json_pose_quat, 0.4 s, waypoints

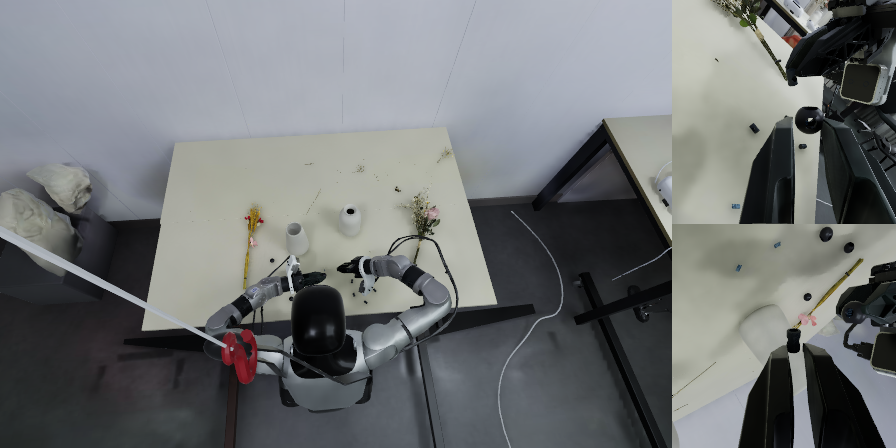R 277 -63 114, 23 76 -61, -55 62 56, 6. L 254 -2 108, 18 -98 -9, -75 -20 63, 14. Camera -106 -25 1160, 46 -3 -89, -7 -100 0
{"right": {"position": [0.277, -0.063, 0.114], "rotation": [0.227, -0.215, 0.870, 0.380], "gripper": 0.006}, "left": {"position": [0.254, -0.002, 0.108], "rotation": [0.580, 0.692, -0.256, 0.345], "gripper": 0.014}}

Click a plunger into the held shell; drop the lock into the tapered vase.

{"right": {"position": [0.275, -0.029, 0.135], "rotation": [0.331, -0.173, 0.776, 0.508], "gripper": 0.000}, "left": {"rotation": [0.580, 0.692, -0.256, 0.346], "gripper": 0.000}}
